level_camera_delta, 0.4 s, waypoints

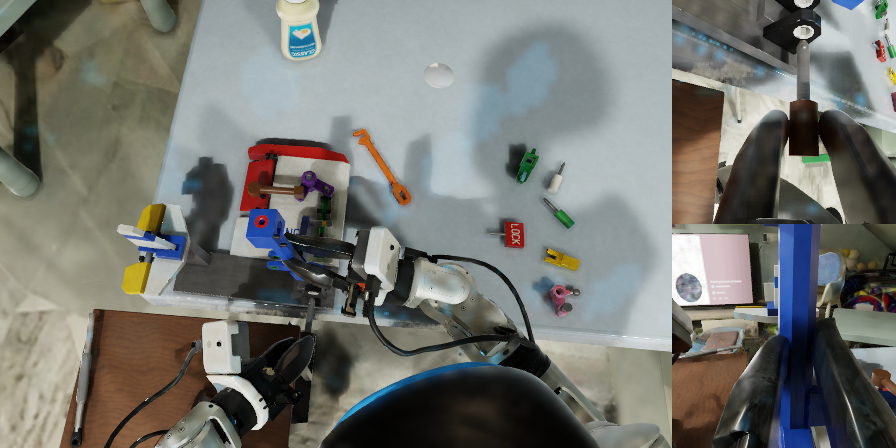R -47 541 166, -97 -8 21, 21 1 98, 19. L -41 619 82, 56 51 65, 71 -70 -6, 16. Camera 661, 0 94 35, 100 0 0

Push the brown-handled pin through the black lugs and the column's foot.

R502497501501502501481 L500500500500500500484
